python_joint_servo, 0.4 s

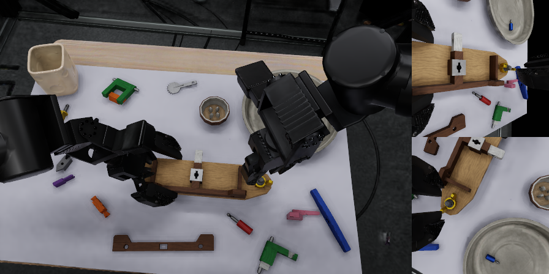R joints -114 -31 118 -103 -170 46 -60, 366 -80 135, -1 -1 -100, 43 -90 0, 25. L joints 82 118 57 -114 53 11 -32, 368 92 64, -2 -70 -71, -100 2 1, 76. Camera 155 21 759, 41 3 -91, 7 -100 0
right.servo_j([-1.991, -0.548, 2.060, -1.793, -2.972, 0.800, -1.042])
right.gripper.move(0.025)
left.servo_j([1.437, 2.060, 0.993, -1.996, 0.921, 0.188, -0.563])
left.gripper.move(0.076)

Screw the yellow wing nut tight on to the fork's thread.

right.servo_j([-2.000, -0.549, 2.055, -1.793, -2.979, 0.806, -1.046])
right.gripper.move(0.024)
left.servo_j([1.449, 2.058, 0.991, -1.983, 0.915, 0.161, -0.564])
left.gripper.move(0.035)
